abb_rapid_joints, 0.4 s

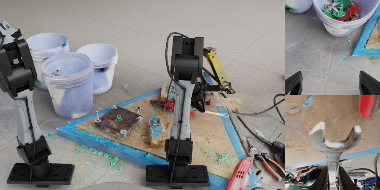R joints -7 104 71 -62 29 -78, 289 -346 73, -14 -46 -87, 95 -30 1, 14. L joints 44 87 102 -92 32 65, 261 359 292, 50 -24 -83, -42 -91 1, 73. Camera -747 -125 835, 83 1 -56, 2 -100 0
T_ROB_R: MoveAbsJ [-7.0,103.9,70.8,-62.2,28.6,-77.8], vmax, fine, tool0;
T_ROB_R: g_MoveTo 13.9;
T_ROB_L: MoveAbsJ [44.3,87.4,101.7,-91.8,31.6,65.4], vmax, fine, tool0;
T_ROB_L: g_MoveTo 73.3;

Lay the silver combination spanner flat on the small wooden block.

T_ROB_R: MoveAbsJ [3.0,106.7,73.8,-75.7,22.3,-50.2], vmax, fine, tool0;
T_ROB_R: g_MoveTo 0.0;
T_ROB_L: g_MoveTo 74.1;
